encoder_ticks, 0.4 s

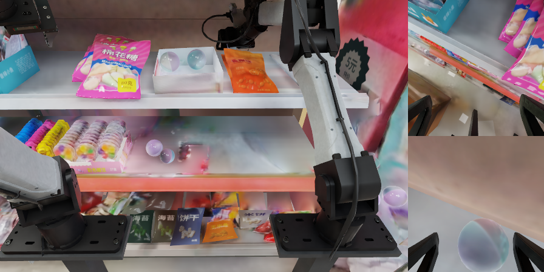R joints 8 144 133 -25 -17 -7, 664 -103 331, 73 39 -56, 43 -90 -6, 83. L joints 20 57 75 -71 -6 -8, 215 338 465, 53 30 -79, 50 -87 0, 98. Camera -249 2 598, 80 -2 -60, -1 -100 1
2137,3690,3565,1763,1859,1963,83,2280,2695,2902,1242,1982,1962,98

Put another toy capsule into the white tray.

2144,3732,3643,1704,1912,1942,78,2280,2695,2902,1242,1982,1962,98
